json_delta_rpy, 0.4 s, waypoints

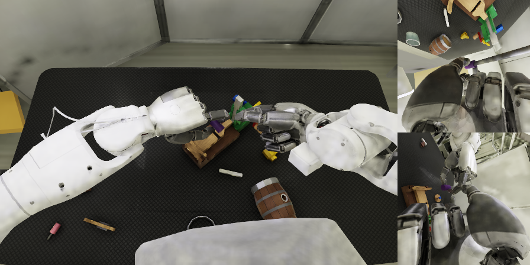R 452 -33 271, 6 97 -22, -46 22 86, 32, tips -42 -77 199, -38 -114 199, -18 -77 99, 1 -78 93, 19 -85 82. L 460 15 221, 25 -57 -78, 53 -60 61, 16, tips -43 86 193, -43 110 195, -21 74 101, -1 77 95, 18 83 84. Camera 176 52 786, 42 0 -91, 1 -100 0

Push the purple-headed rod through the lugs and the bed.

{"right": {"position": {"x": -0.8, "y": 0.5, "z": -0.9}, "rotation": {"roll": -0.2, "pitch": 0.1, "yaw": -0.3}, "grip": 0.36, "thumb": {"thumb_x": 0.1, "thumb_y": -0.2, "thumb_z": -0.1}, "index": {"index_x": 0.1, "index_y": 0.2, "index_z": -0.1}}, "left": {"position": {"x": -8.2, "y": 19.9, "z": 26.0}, "rotation": {"roll": -0.3, "pitch": -0.3, "yaw": -0.2}, "grip": 0.00, "thumb": {"thumb_x": -0.1, "thumb_y": -0.1, "thumb_z": 0.1}, "index": {"index_x": -0.1, "index_y": 0.2, "index_z": 0.1}, "little": {"little_x": -0.1, "little_y": 0.1, "little_z": -0.1}}}
